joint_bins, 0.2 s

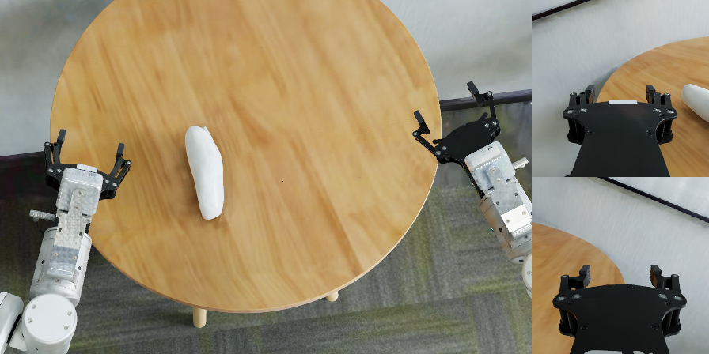R joints 13 34 -27 -81 14 -7 -2, 588 -234 144, 95 29 -11, 31 -89 34, 70. L joints -7 33 24 -89 -17 7 9, 572 243 129, 96 -13 -26, -20 -94 -28, 70. Camera 178 40 1056, 34 -3 -94, -8 -100 0

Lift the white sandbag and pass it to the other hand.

128 128 128 128 128 128 128 255 136 114 127 108 121 160 150 255
